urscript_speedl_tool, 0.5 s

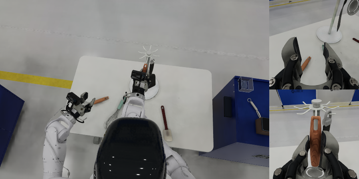R 52 912 515, 24 3 97, 97 0 -24, 22. L -239 1015 409, 59 14 79, 80 -2 -59, 45. Camera 1292, 0 91 41, 100 0 0

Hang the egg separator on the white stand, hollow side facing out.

speedl(in_tool([0.015, 0.000, 0.008, 0.00, 0.06, -0.01]), a=5) # right
rq_move(255) # right
speedl(in_tool([-0.002, -0.005, -0.004, 0.03, 0.00, 0.04]), a=5) # left
rq_move(152) # left
